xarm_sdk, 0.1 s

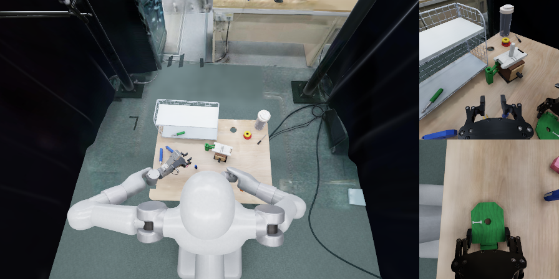R 235 23 21, -4 48 -88, 100 9 0, 62. L 373 147 186, 62 -63 -47, -71 -70 0, 31. Camera -17 -4 1415, 38 2 -92, 3 -100 -1
right.set_servo_cartesian([234.7, 23.4, 21.0, 179.9, -28.7, 95.0])
right.set_gripper_position(745)
left.set_servo_cartesian([372.9, 146.7, 186.1, -179.5, -62.2, -46.0])
left.set_gripper_position(372)

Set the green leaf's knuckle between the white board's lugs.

right.set_servo_cartesian([237.6, 23.3, 46.2, 179.8, -28.8, 95.0])
right.set_gripper_position(247)
left.set_servo_cartesian([372.9, 146.7, 186.1, -179.6, -62.2, -45.9])
left.set_gripper_position(370)
